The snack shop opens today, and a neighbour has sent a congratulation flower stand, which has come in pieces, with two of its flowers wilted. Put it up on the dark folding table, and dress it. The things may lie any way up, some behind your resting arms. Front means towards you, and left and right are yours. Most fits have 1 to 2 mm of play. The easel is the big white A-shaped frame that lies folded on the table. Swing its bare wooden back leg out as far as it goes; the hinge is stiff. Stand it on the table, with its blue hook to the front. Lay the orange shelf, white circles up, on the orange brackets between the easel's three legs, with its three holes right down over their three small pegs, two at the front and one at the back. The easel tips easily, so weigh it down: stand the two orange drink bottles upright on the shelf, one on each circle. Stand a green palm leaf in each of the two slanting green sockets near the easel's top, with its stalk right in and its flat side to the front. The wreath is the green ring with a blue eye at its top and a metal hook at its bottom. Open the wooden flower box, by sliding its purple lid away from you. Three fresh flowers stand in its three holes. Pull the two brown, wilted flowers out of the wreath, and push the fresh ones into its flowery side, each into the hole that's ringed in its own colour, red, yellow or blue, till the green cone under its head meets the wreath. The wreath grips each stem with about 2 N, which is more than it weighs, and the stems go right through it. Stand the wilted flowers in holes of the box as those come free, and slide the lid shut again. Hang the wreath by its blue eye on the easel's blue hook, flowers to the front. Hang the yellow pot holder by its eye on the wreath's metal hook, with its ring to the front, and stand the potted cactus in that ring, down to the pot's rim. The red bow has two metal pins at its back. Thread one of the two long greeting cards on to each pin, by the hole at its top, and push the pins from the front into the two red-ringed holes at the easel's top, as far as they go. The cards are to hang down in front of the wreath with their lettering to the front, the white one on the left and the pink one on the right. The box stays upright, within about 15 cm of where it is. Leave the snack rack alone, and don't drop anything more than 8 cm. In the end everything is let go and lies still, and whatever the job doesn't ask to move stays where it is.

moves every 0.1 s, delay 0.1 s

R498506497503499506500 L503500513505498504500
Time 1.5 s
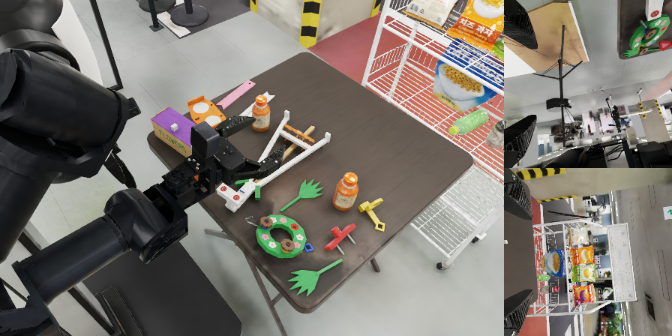C551 R515653402575504566566509425094e405632299 L432691382557535426504409460094e331639403

R496511493507498512500 L507500525510497507500
R494517488508496518500e514488474 L515496541517495509500
R494521486509495521500e521485466 L516496549520493512500
R492523486502493522500 L514496562524492517500e507519565
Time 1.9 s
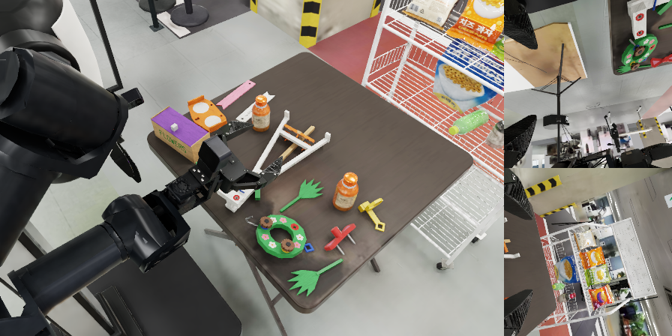C551 R513658399571511570564531430094e408629293 L435692389556548433512415449094e334641404

R491525486497492523500 L516492578529490520500e508517581
R493519486491491520500e537479464 L514485572523495522500e509520618
R494519485486490519500e547481466 L513491577523499526500e515524652
R494516487482489515500 L510493591527497531500e525519662
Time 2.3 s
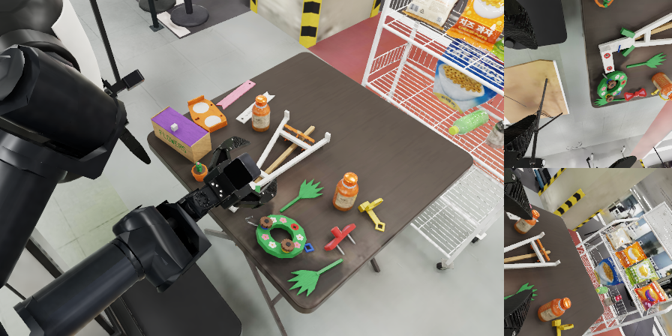C551 R509670393554538575558548434094e420622281 L442691404560568457529432432094e336642408

R496516487479491512500 L502497599530493537500e539511653
R497514489477492510500 L493503602531490541500e547490663
R498513489477492508500 L488506601532489543500e558459680
R499513490477493507500 L484509589530490538500e562438665
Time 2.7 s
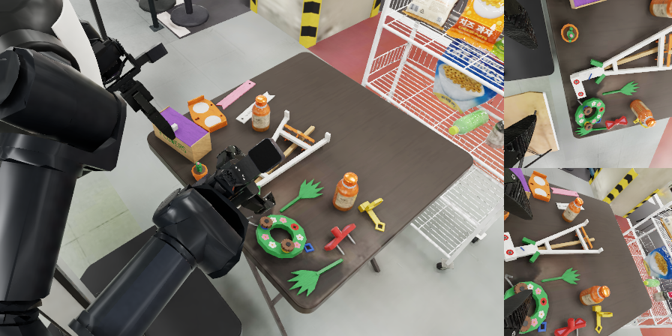C551 R505678387534569564557539428094e443619275 L452686424549585479544455422094e344645443

R499515489475495507500 L482511578528491532500e563423632
R499515490475496505500 L484509561522493522500e551432587
R498516490476497504500 L491505546516495514500e539446554
R497514492479498504500 L497502523508498506500
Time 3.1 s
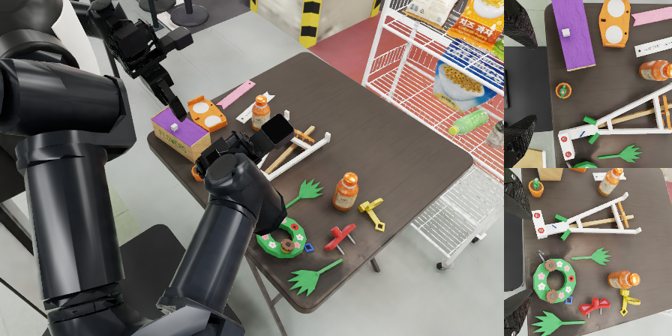C551 R503684382522590536559517421094e470617280 L450688447520598508560495420094e362627484

R498512494482498504500 L500501503
R500508497487499503500
R501506498491499501500e522495515 Le505488508
R500503500496499501500e514492506 Le505488508
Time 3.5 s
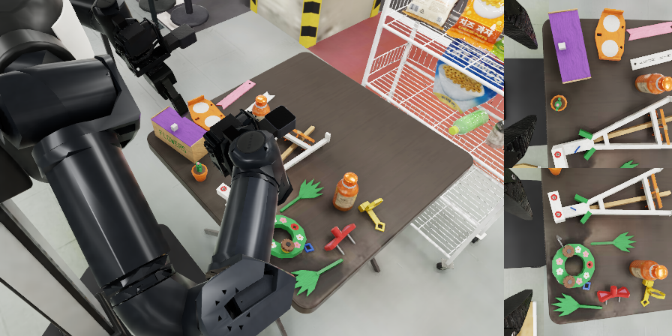C551 R502688379517597515560502420094e485617289 L449689450517598512561500420094e367621489

L499499502
hold
hold
hold
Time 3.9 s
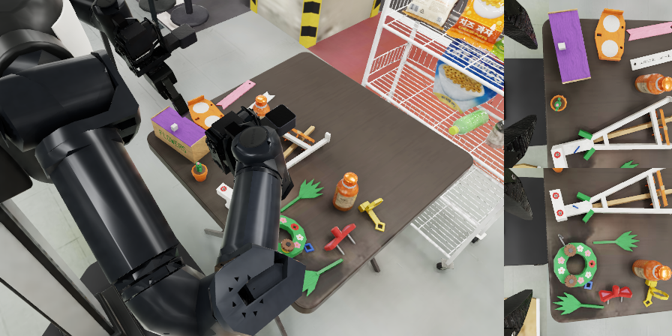C551 R502689379516598513561500420094e488615290 L449689450517598513561500420094e368618491

hold
R504507511501500498460
R508515522503500496460
R511524536504500496460
R514529544505500495460e502528532
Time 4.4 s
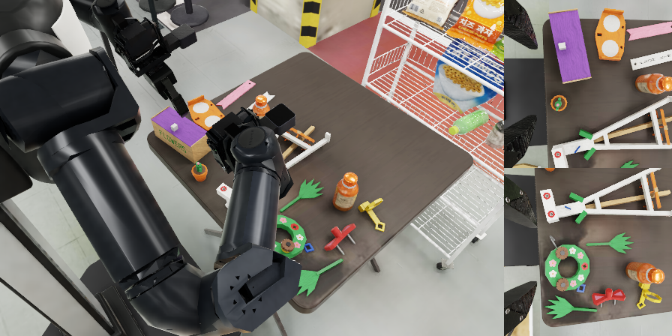C551 R505693385520597515561500421068e487621295 L449689450517598513560500420094e368618491

R515531548506501495472e502526535
R516531547505501494483
R515532549505500494492
R516533549505500494500
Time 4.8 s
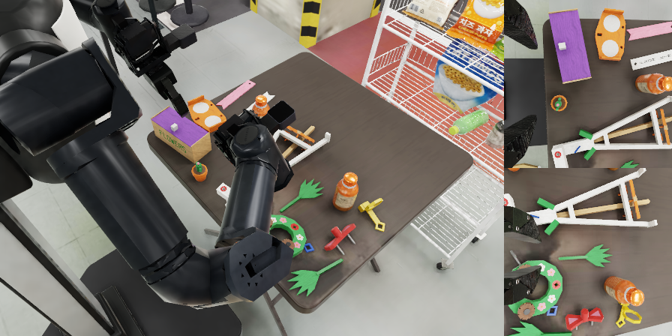C551 R512705405529593523560500420034e486632309 L449689450517598513560500420094e368618491

R516533547505500495500
R516533547505501495500
R516531545504501494500
R514530543504500495500
